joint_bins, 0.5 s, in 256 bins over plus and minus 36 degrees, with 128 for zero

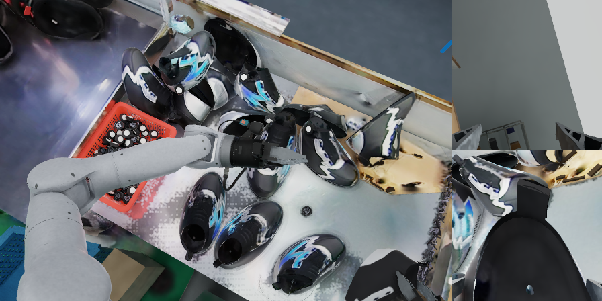R joints 46 -34 -127 -98 141 -23 58, 330 -379 161, 63 57 -53, 20 -78 -59, 71. L joints 52 -44 -26 -91 -125 27 -36, 425 -32 314, 23 -94 25, -26 19 95, 44. Camera 152 15 992, 31 16 -94, 45 -89 0

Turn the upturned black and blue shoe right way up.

110 113 130 127 134 119 133 100 128 128 128 128 128 128 128 134
